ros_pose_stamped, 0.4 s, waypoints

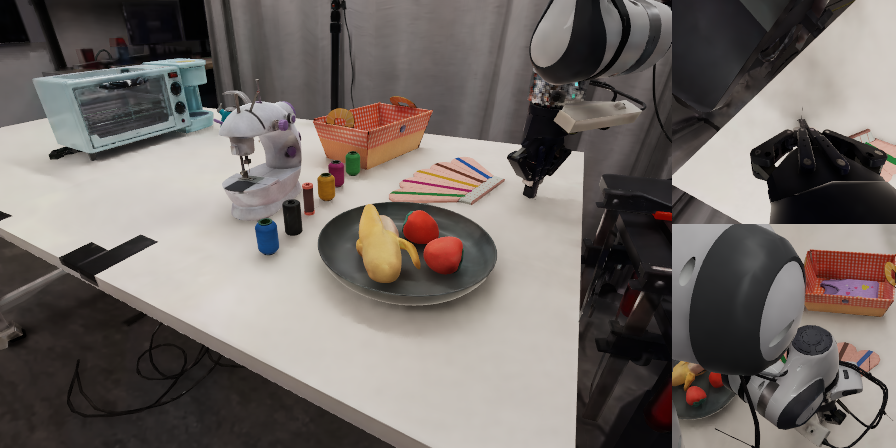R 314 -235 13, 1 -1 -100, 74 67 0, 1. Camera 390 518 320, 36 -80 -49, -92 -39 -3
pose: {position: {x: 0.3138, y: -0.2352, z: 0.0127}, orientation: {x: 0.407, y: 0.914, z: -0.001, w: 0.006}}
gripper: {position: 0.0009}

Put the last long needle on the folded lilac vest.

pose: {position: {x: 0.3226, y: -0.2402, z: 0.0812}, orientation: {x: 0.418, y: 0.908, z: -0.003, w: 0.001}}
gripper: {position: 0.0003}
